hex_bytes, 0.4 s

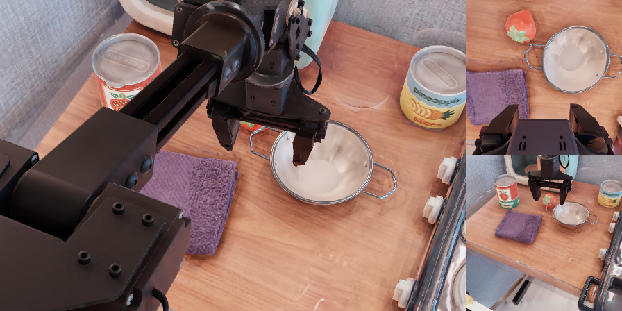R 28 495 349, 3 100 3, 96 -2 -28, 52. Camera 599, 0 83 56, 100 0 0

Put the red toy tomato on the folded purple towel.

9ED7D38758057E15D9000
